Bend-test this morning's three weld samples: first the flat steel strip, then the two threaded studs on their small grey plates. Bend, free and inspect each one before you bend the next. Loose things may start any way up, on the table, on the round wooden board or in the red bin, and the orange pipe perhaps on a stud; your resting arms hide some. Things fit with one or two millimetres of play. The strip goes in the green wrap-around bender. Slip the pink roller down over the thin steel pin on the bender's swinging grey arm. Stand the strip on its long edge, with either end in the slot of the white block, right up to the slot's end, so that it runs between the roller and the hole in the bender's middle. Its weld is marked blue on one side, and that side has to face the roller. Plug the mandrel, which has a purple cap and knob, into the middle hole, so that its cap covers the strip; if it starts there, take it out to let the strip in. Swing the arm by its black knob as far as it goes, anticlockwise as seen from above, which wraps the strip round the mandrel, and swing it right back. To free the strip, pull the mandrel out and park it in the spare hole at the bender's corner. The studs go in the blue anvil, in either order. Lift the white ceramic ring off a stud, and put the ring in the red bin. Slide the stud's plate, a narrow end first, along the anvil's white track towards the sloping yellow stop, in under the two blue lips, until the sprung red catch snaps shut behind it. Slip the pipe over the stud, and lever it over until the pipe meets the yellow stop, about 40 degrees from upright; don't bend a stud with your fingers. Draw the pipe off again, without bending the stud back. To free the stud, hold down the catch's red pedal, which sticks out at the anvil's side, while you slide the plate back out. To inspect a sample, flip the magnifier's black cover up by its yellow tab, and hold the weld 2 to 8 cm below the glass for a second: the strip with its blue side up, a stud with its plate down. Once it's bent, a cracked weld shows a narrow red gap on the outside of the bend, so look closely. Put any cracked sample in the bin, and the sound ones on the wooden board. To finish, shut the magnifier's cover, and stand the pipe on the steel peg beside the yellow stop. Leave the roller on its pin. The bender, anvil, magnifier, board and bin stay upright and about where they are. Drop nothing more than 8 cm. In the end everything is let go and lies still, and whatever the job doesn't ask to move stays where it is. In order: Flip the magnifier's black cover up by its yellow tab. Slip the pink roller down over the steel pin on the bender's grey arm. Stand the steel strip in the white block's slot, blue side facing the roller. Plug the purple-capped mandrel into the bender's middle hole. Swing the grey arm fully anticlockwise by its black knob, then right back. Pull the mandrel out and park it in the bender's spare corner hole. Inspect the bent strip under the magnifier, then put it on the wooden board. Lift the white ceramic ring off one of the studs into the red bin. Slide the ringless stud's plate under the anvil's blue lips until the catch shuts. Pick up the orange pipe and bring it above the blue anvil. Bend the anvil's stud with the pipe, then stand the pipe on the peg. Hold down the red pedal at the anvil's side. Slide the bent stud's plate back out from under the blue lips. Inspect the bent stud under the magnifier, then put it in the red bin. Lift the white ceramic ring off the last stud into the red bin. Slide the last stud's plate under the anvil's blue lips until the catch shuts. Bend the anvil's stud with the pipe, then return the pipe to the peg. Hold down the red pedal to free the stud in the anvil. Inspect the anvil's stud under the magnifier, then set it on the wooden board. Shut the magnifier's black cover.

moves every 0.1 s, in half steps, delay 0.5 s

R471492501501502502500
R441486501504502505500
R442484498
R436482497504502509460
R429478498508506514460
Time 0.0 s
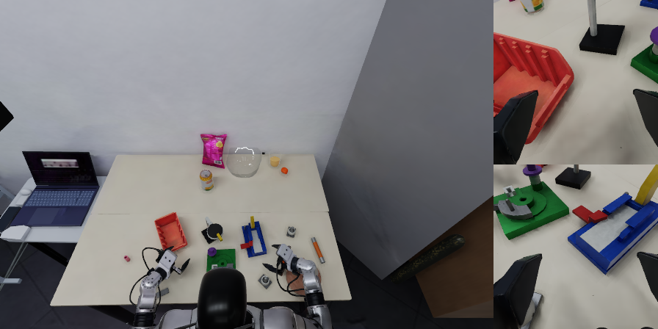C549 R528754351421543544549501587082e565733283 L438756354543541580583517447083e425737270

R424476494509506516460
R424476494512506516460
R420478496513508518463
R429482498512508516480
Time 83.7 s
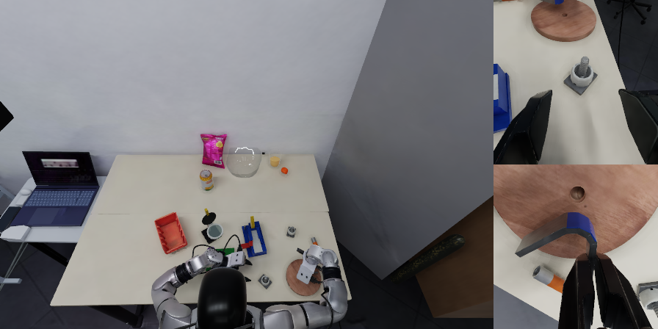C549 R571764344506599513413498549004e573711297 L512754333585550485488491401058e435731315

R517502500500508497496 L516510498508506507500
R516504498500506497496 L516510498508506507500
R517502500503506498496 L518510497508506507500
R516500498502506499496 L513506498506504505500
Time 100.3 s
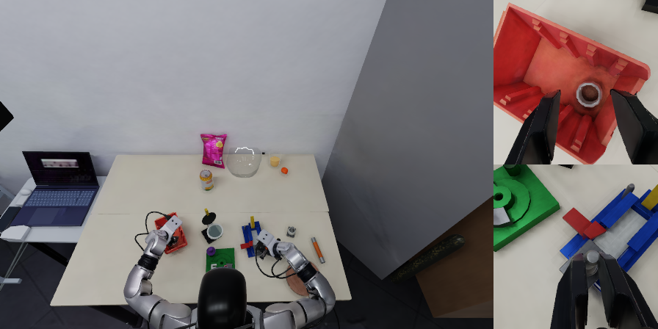C549 R518754359440570538554501584011e568719304 L426755373512587548580520443043e418715308

R500500500
hold
hold
hold
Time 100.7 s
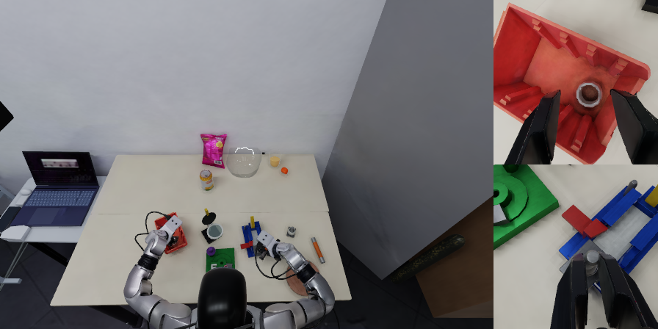C549 R518756360439570538554501584011e568720304 L426755373512587548580520443043e418715308

R504502502
R506502505499500496490
R504502512
R501502514
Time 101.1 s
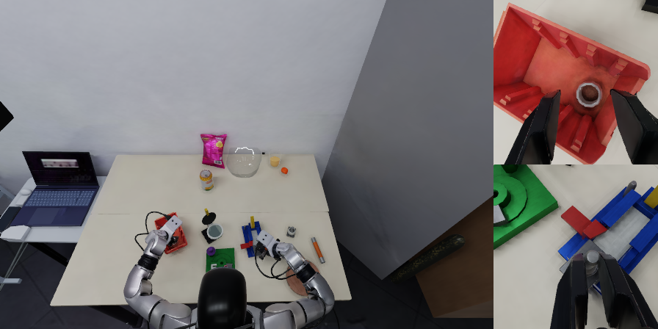C549 R518756360440570538554501584011e568720304 L426755373512587548580520443043e418715308

R502504513
R499502513
R499502516
R499502516
R498502514
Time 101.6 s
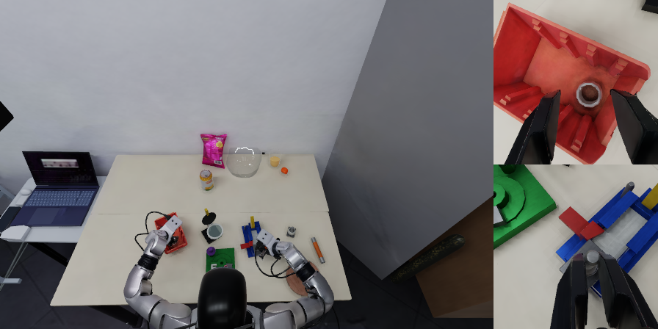C549 R518756361440571538554501584011e567720305 L426755373512587548580520443043e418715308

R496502515
R496502515
R496502515
R496502515
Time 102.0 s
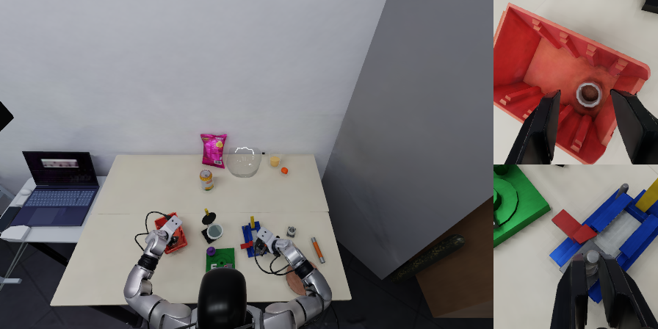C549 R518756363441571538555501584011e566720307 L426755373512587548580520443043e418715308

R497502512
R497502512
R496502515
R498502514
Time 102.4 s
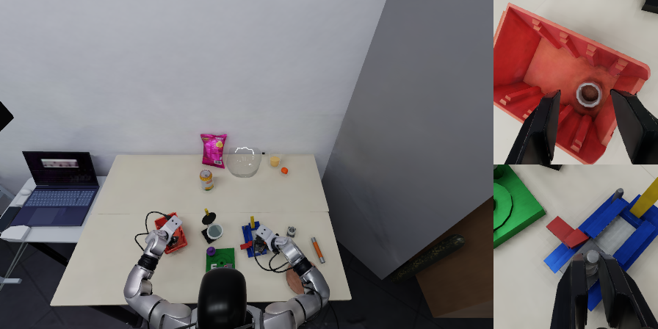C549 R517756366441571538555501584011e565720309 L426755373512587548580520443043e418715308

R498502514
R496502515
R498502514
R498502514
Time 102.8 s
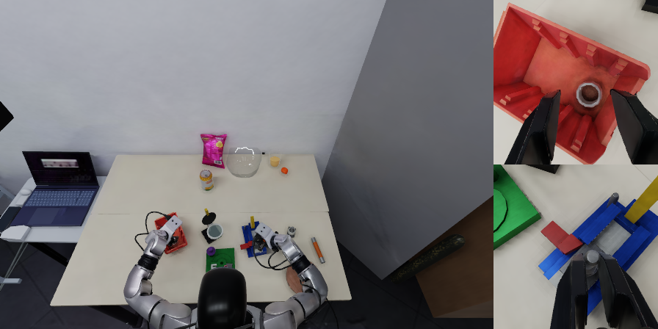C549 R517756369441571538555501584011e564720311 L426755373512587548580520443043e418715308

R496502515
R496502515
R498502514
R496502515
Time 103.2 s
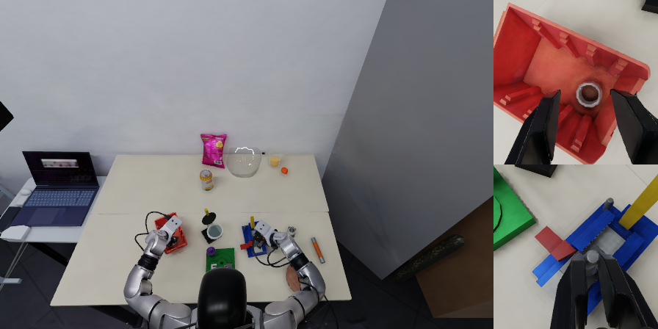C549 R516756371441571538555501584011e562720313 L426755373512587548580520443043e418715308

R497502512
R498502514
R496502515
R496502515
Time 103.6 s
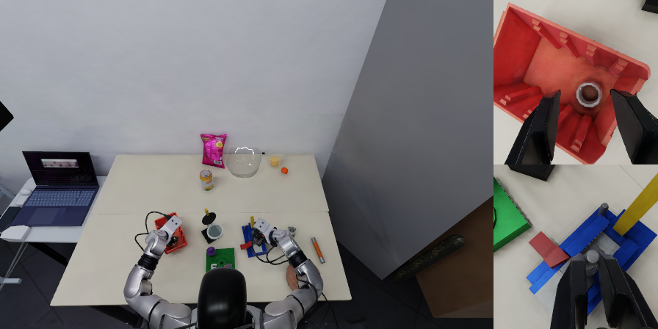C549 R516756373441571538555501584011e561720315 L426755373512587548580520443043e418715308

R498502514
R496502515
R497502512
R500502507
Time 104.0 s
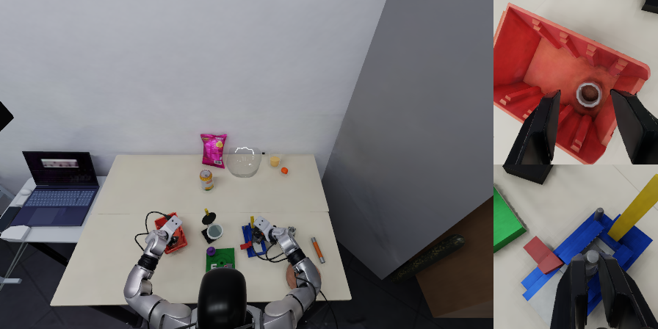C549 R515756376441571538555501584011e559720317 L426755373512587548580520443043e418715308

R500500500500500500490
hold
hold
hold
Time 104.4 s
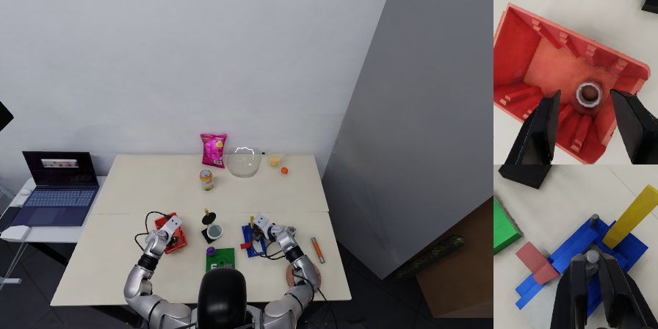C549 R514756378440571537554502584011e558719318 L426755373512587548580520443043e418715308

hold
R502500499503500498490
R502500499503500498514
R503500500503500498514
R503500500502500499510
hold
R516484491
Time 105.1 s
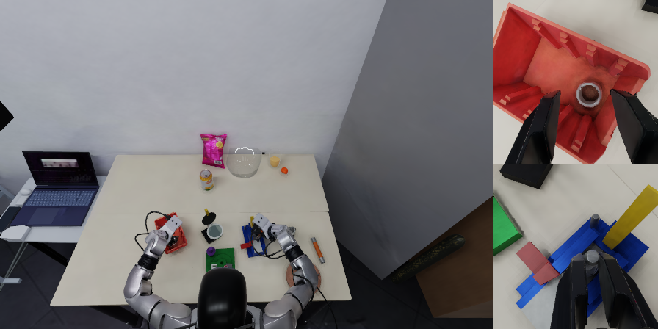C549 R514756378440571537554502584011e557719318 L426755373512587548580520443043e418715308

R529466482
R540466483494508495500
R538476487488514494500
R556492491482522489518
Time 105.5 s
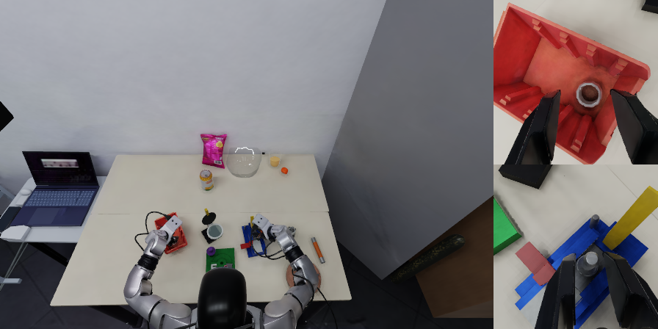C549 R514756378440571538554501584023e558719318 L426755373512587548580520443043e418715308

R571500492481526487518
R558502495484520492510
R560508491485518493500
R568510485486520491500
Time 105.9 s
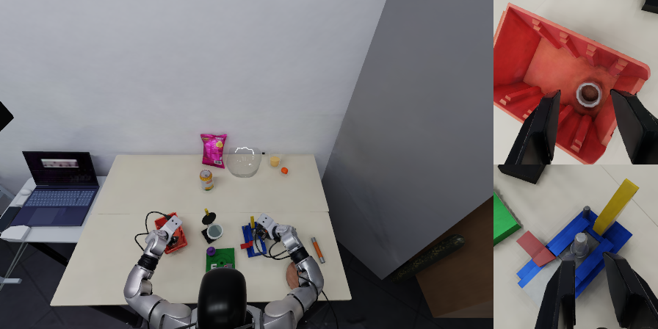C549 R520751376444573539557499582023e561716316 L426755373512587548580520443043e418715308

R580510484486522491500
R581514478486522491500
R582514477486520491500
R583514474486520491500
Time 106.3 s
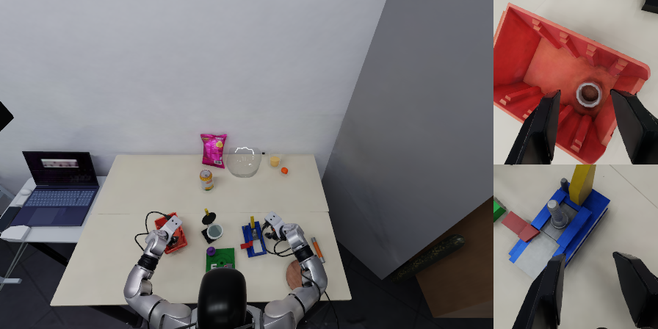C549 R531751375454580538567503574041e563712315 L426755373512587548580520443043e418715308

R584516473486520491500
R586516472489520491500
R584516473489520491500
R583516471489522491500
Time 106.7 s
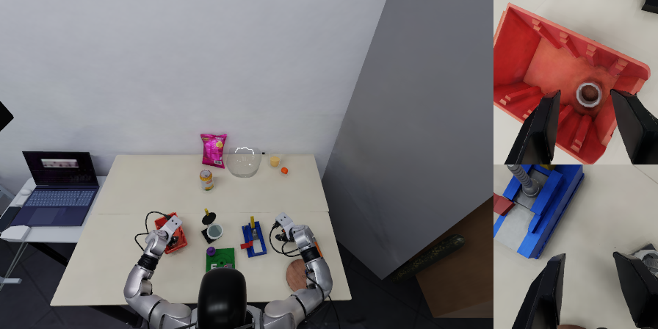C549 R544752372463585537576505565041e566710312 L426755373512587548580520443043e418715308

R584516469487522489500
R587516466487522489500
R586518462487524489500
R583520461487524489500
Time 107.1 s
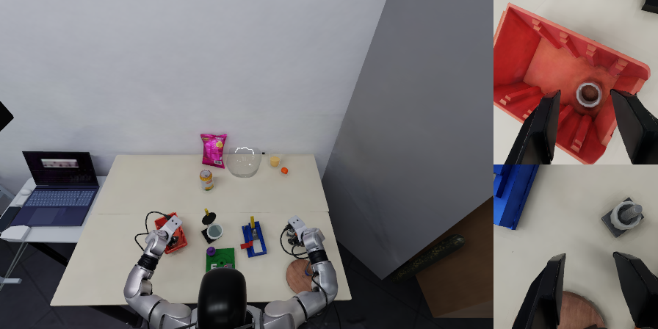C549 R559754367472590534584505555041e569708309 L426755373512587548580520443043e418715308

R573518464489522491500
R559512472491518491500
R550512471491516491500
R543512471491516491500
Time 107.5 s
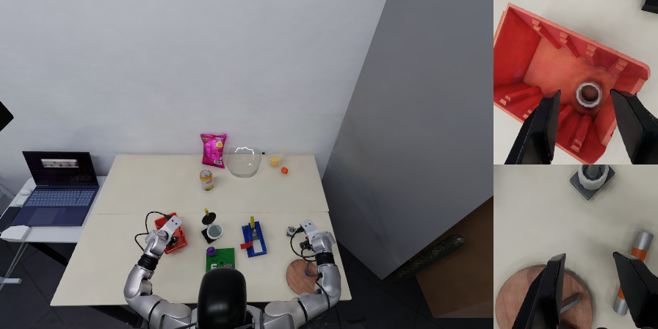C549 R571756363479592532589505545041e570706307 L426755373512587548580520443043e418715308

R537512473492514493500
R532510476494514495500
R530506480494512495500
R527506483495512496500
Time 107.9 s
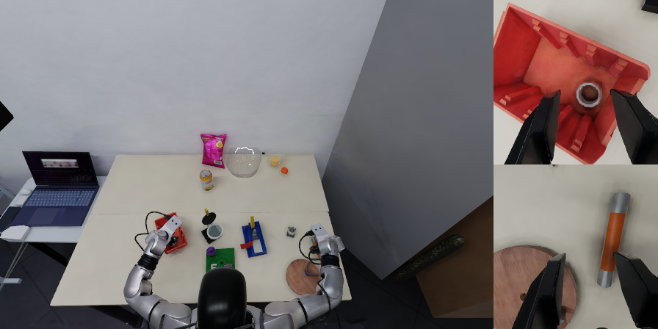C549 R581759358486595529594503534041e571706305 L426755373512587548580520443043e418715308

R526506481494510495500
R526506481494510495500
R526508481494510495500
R523506483494508495500
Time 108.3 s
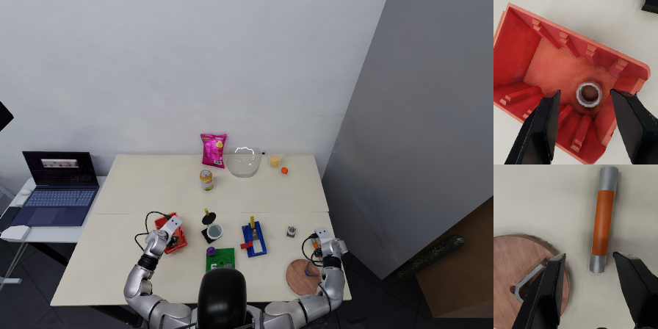C549 R585760355490596527596502529041e571706305 L426755373512587548580520443043e418715308

R515504487495504496500
R512504489495504496500
R509504491
R510504490
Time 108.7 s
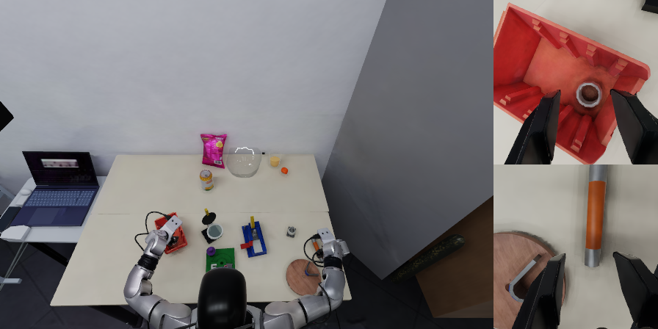C549 R587760354492596526597502525041e571706305 L426755373512587548580520443043e418715308

R509504491
R507504492
R506502495
R505502496
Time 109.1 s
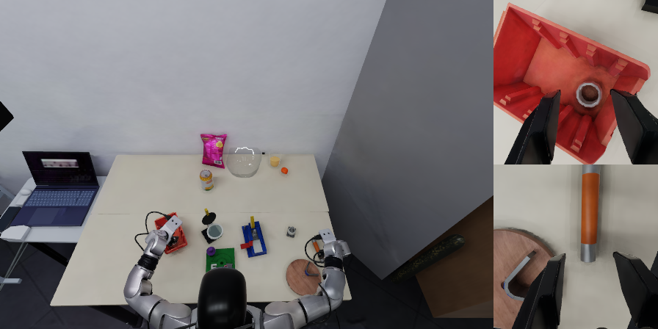C549 R589761353493597525597501523041e571706305 L426755373512587548580520443043e418715308

R503500498
hold
hold
R500522500
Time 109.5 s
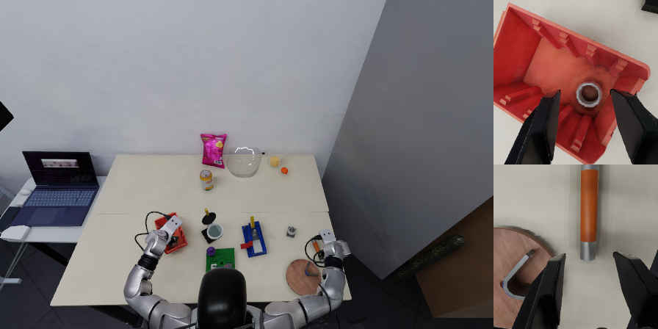C549 R589761353493597524598501522041e571706305 L426755373512587548580520443043e418715308

R501542502
R499548506
R497540510
R500532507
R501528504
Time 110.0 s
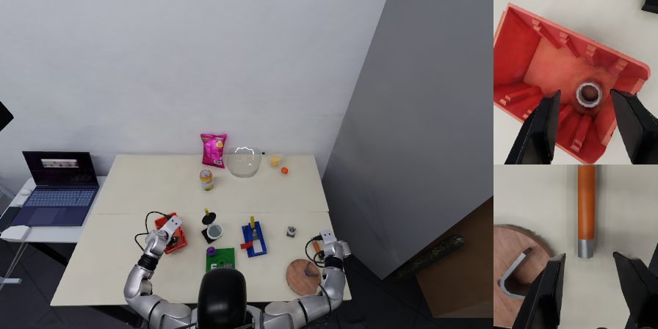C549 R590762352495597523598500522041e571707305 L426755373512587548580520443043e418715308

R500516503
R500508503
R498502501501498502460
R498502501501498502460
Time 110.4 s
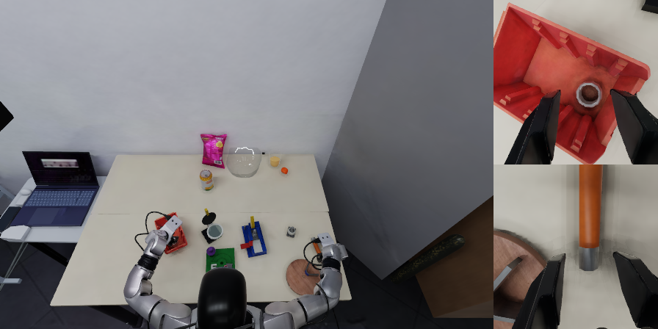C549 R589769353494597523598501522041e570711306 L426755373512587548580520443043e418715308

R497500502501498502474
R498500501500500500483
R498500501500500500483
R498500501500500500483
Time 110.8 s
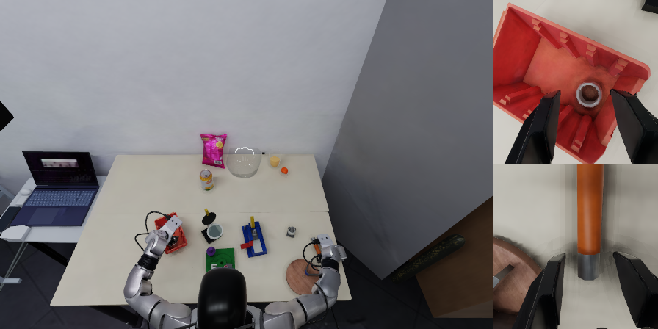C549 R590772353495597524598500521026e569712307 L426755373512587548580520443043e418715308

R498480501
R498460501
R492448503505488506490
R489448505509480513490
R480454507515470517490
R473460507517468520490
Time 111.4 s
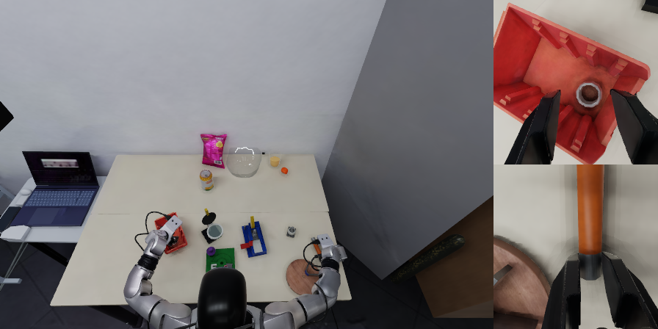C549 R590772353495597524598500521017e569711306 L426755373512587548580520443043e418715308

R463460510519466523490
R452458515522466526490
R446462515522470526490 L510476483500512490500
R441464518522472526490 L521452467501524482500
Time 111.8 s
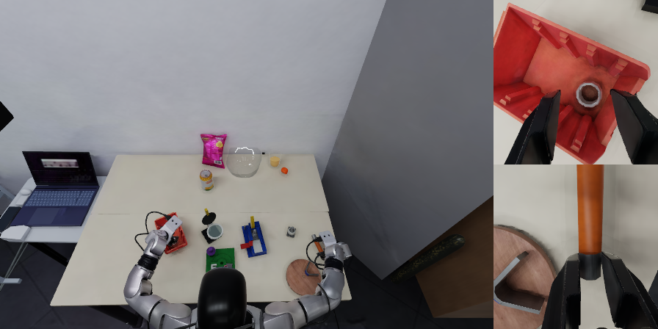C549 R589764353489596526596504528017e571708305 L426755373512587548580520443043e418715308

R456472515517480520490 L523456471503522483500
R452470515520482520490 L536454471506524478500
R442472515522482523490 L541448465509526471500
R450474517520486520490 L532454472509520479500
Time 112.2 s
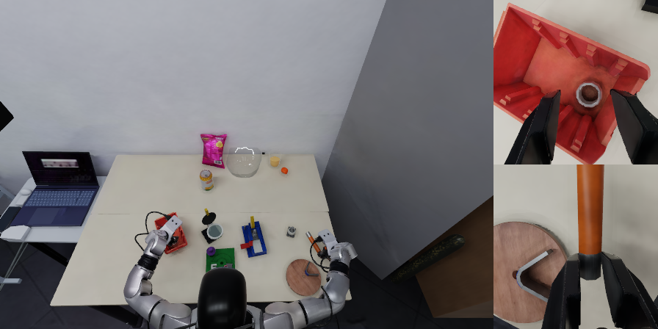C549 R583758354471590531588512547017e572706302 L426754372513587548580520443043e418714308

R444470521521486522490 L544450475514522475500
R434470521523486525490 L548446470516522471500
R445476516518488521490 L537458476513516478500
R437476519522488523490 L546450481518516477495
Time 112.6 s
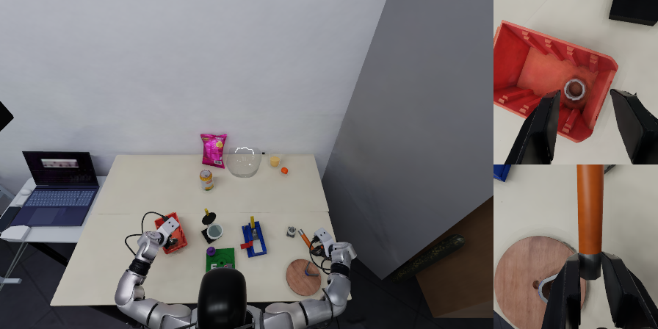C549 R575754355456583535579518559017e573707300 L429747366528584547574512434043e414711302

R427474522524488527490 L553450478520514473495
R436476517521490525490 L545462480517510475500
R434474521523492525490 L554460485521508475500
R428476523524492527490 L563462484523506473500
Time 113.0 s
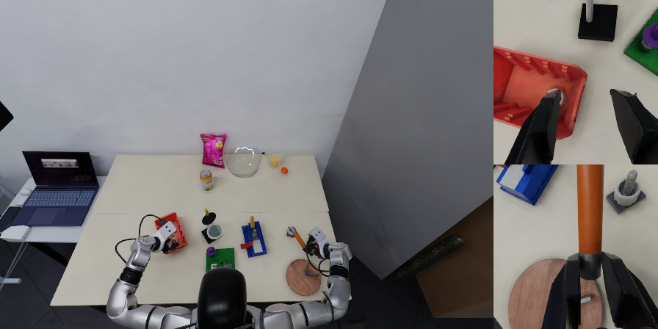C549 R566751357443573538572520567017e573708298 L435740361545576547567506426043e411709295

R434478518521492525490 L555470484518504477500
R437474519522496523490 L556474489518500477500
R433476517523498525490 L566480492517498475500
R432478515522496526490 L566486489515498477500
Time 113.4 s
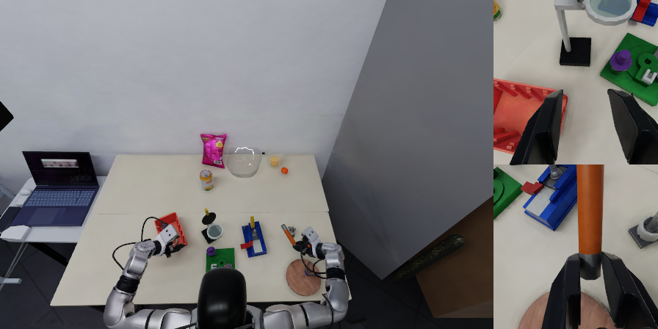C549 R555749360433561542565522573017e573710297 L443733357558564550562505422039e411712291

R436474517523498525490 L568490495513496481500
R439478518522500523490 L574492500512492479500
R436478517523500525490 L586496502511492477500
R457480512516500518490 L558504497505496486500
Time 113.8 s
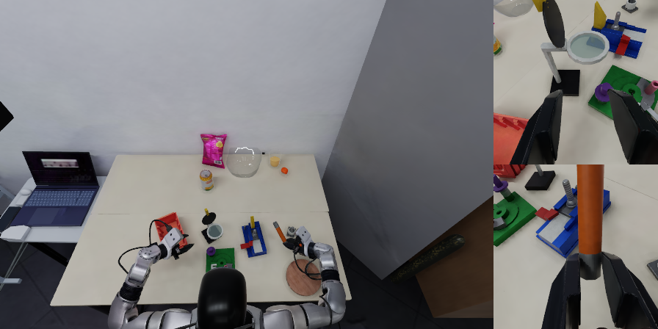C549 R544748362424548545559521577017e572715297 L454728356568547556561506421039e412719289

R459482512516500518490 L557506503502494489500
R452484513517502520490 L564508510501490487500
R441486514521502522490 L584506510503490483500
R459486508516502515490 L560514504499494491500
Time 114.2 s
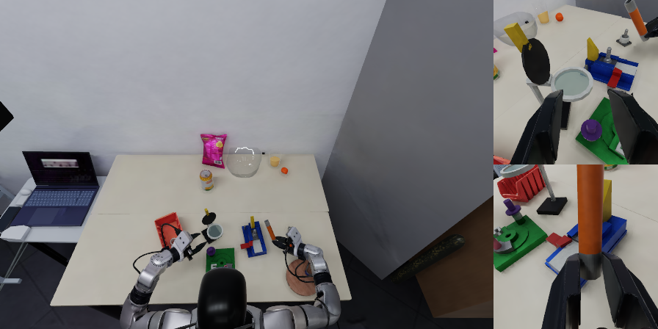C549 R532746365418530549556520581017e570721296 L468724356571529565566505425039e418729292

R460488507516502515490 L559512509497492492500
R454488509517504517490 L564508520497486492500
R447488509520504520490 L577506521496486488500
R463490507515504514490 L553514515496488495500
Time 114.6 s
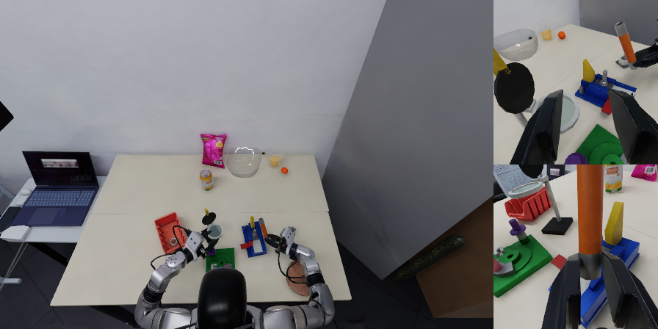C549 R524745368416516552555519582017e567727297 L479723359569519570571502429039e425736298

R470490507512504513490 L545514514493490498500e537506520
R473488507512504513490 L541508515495492496500e535502521
R472488506512502513490 L545504511494494495500
R476488505511502509490 L539508506494496495500
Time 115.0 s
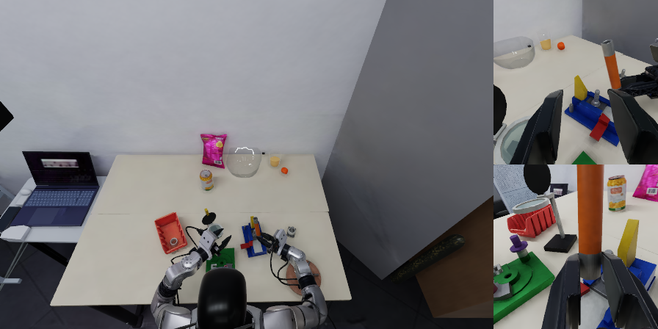C549 R516745369416503555555517582017e563733298 L491722362565513574575497434039e435740304

R480488503509502509490 L530506508496496498500
R482488503509502509490 L525506504496496498500
R484486502508500507490 L525502504
R484488502508500507490 L524502502499498498500
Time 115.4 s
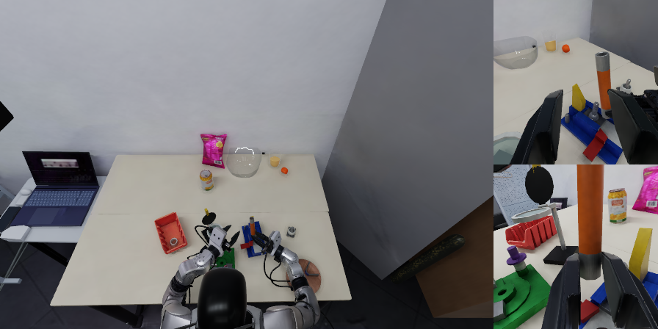C549 R512745370418496557556517581017e559736298 L496722365561513578579494439039e442741308

R483488500508500507490 L524502502
R481488501506500508490 L524500499498498497500
R486488501505500506490 L519500499
R490488500505500504490 L516500495
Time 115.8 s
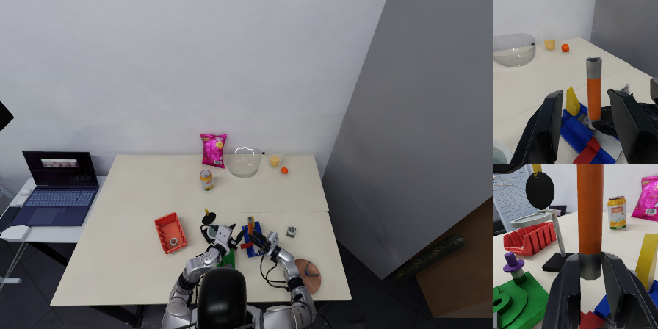C549 R510745371419491558557516581017e556738299 L500723367558514580581491442039e447742310

R492488499 L511500495
R492488499 L511500492
R492488499 L511500492
R492488499504498505490 L511500492
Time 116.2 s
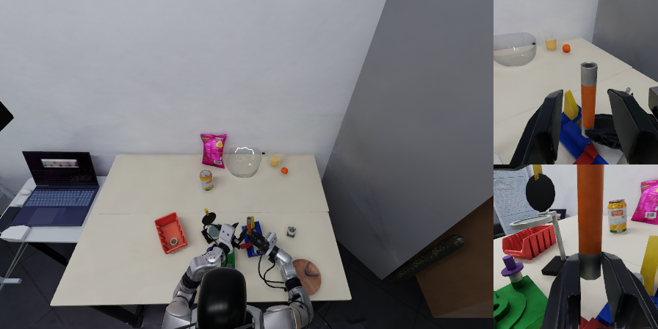C549 R508745371420488559557516581017e555740299 L503722368556514581583489445039e450742311

R493488498 L510500493
R496492498 L505500496
R496494498
hold
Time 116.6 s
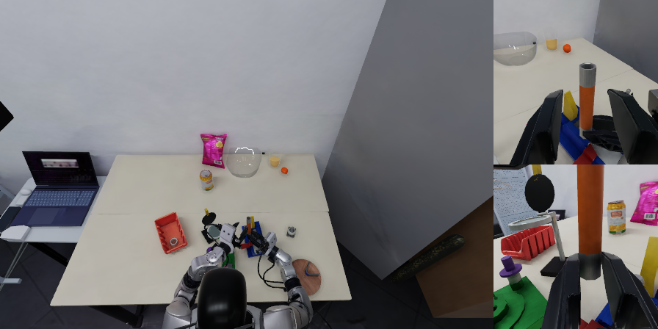C549 R508745371420488559558515580017e554740299 L503723369556515582583489445039e451742311

hold
hold
hold
L507502512504502499500
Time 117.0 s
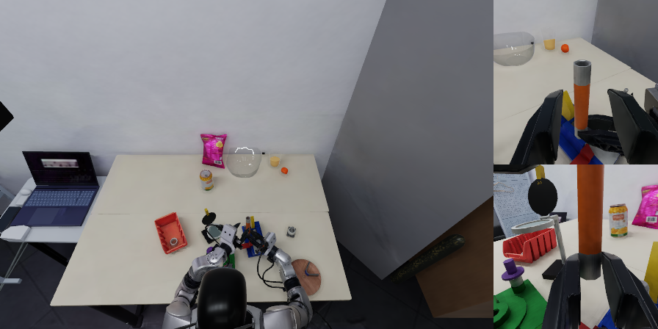C549 R507744371420486559557514581017e554740299 L504723368557515581582489444039e451742311

L511504522506502498500
L509508526506500498500
L509504523
L508500521
L509500519
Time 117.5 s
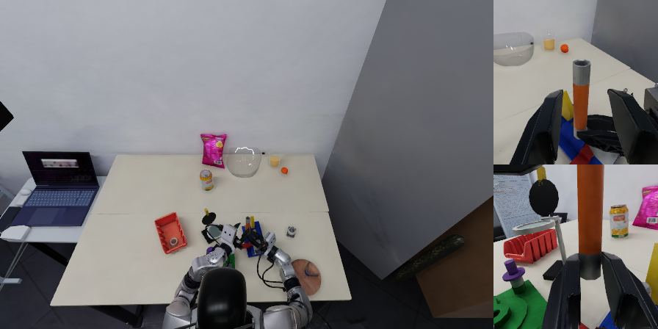C549 R507743371420486558557514581017e554740299 L505722368558513581582489443039e451742311

L509500516
L509500516
L509500516
L507500512
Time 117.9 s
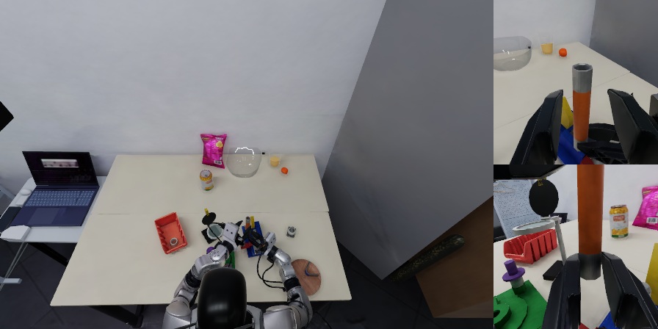C549 R507743371420486558557514581017e554740299 L506724371558511581582489443039e451741311

L503498508501500502462
L501496504501500502462
L501496504500500500477
L501498502500500500483
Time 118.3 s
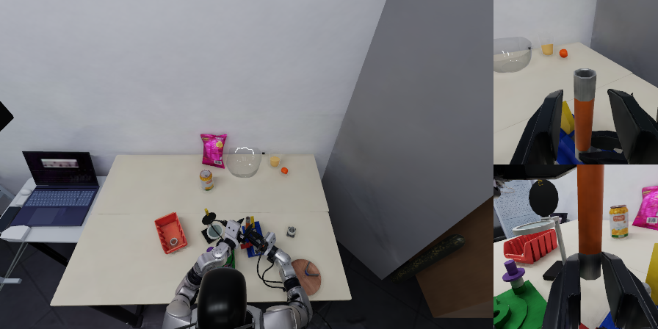C549 R507743371420485558557514581017e554740299 L508724374558511581582490443039e452740313

L500498503500500500483
L500496503502500499483
L501498502
L500498500
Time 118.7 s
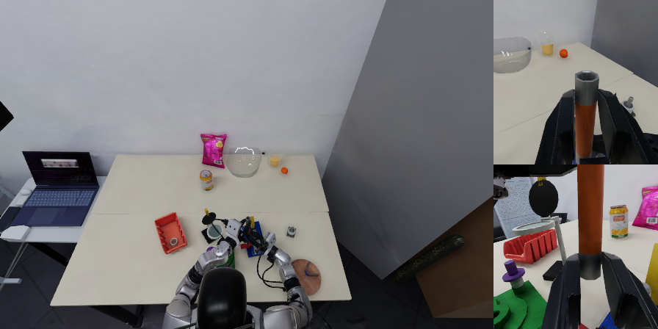C549 R507743371420485559557514581017e554740299 L508724375558511581582490443018e452740313

hold
hold
R499500498500498500515
R500502500500498500515
R500502500499500498511
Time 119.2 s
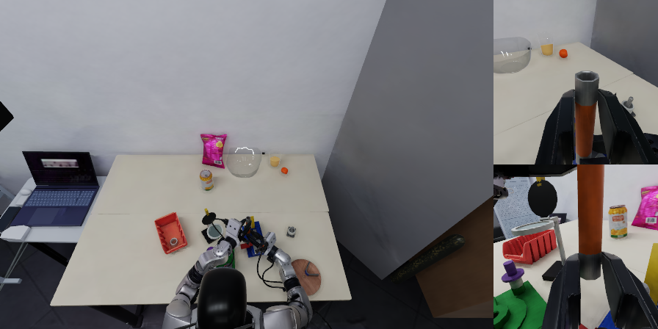C549 R507743371421485559557515581017e554740299 L509724375558511581582490443018e452740314

R505502504
R523506488
R542512472
R557508463503502498500 L519492509507494502490
R562502462508504494500 L538484514515486504490
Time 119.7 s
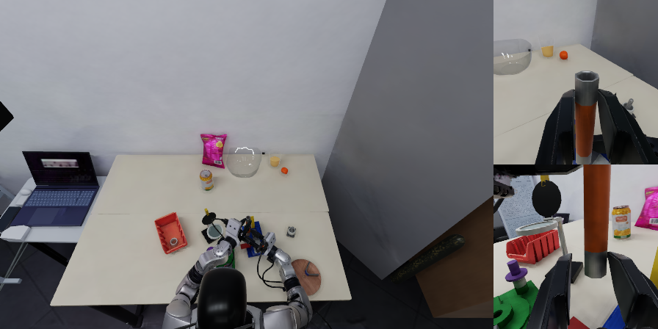C549 R507743371420485558556514582031e554740299 L509724375558510581582490443018e452740314

R570502466513510483500 L548486522524480505490
R576502472518516474500 L547496523525478507490
R579502479521518467500 L527500517519484506490
R583502484521518467500 L511498509510492503490
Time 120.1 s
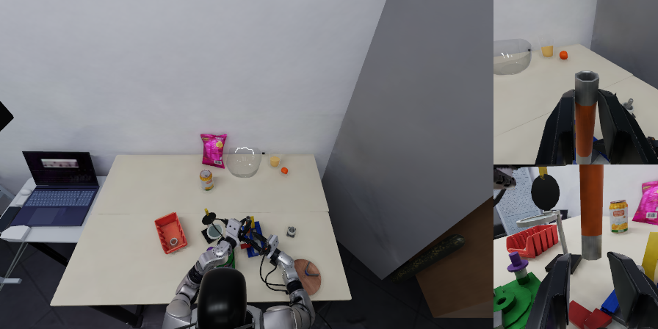C549 R511745368420487558557515581031e556739296 L509724375558510581582490443018e453740314

R559500492515512477500 L500496503
R558504495512512479500
R560506494512512479500 L501496502
R564508493511514477500 L501496502
